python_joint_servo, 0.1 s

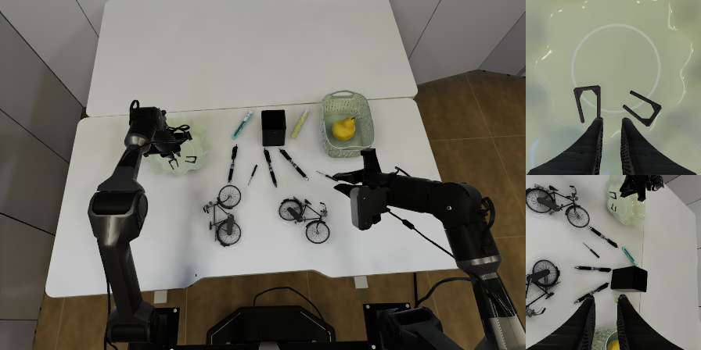R joints 9 68 -69 37 62 -111, 267 -142 344, 43 62 -65, 75 15 64, 14. L joints -1 132 -112 -3 68 -21, 488 289 69, 9 -6 -99, 35 -93 9, 11. Camera 3 14 960, 42 0 -91, -1 -100 -1
right.servo_j([0.154, 1.191, -1.207, 0.644, 1.081, -1.936])
right.gripper.move(0.014)
left.servo_j([-0.024, 2.299, -1.950, -0.052, 1.195, -0.364])
left.gripper.move(0.011)

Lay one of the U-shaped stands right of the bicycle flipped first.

right.gripper.move(0.015)
left.servo_j([-0.022, 2.325, -1.963, -0.028, 1.192, -0.377])
left.gripper.move(0.010)
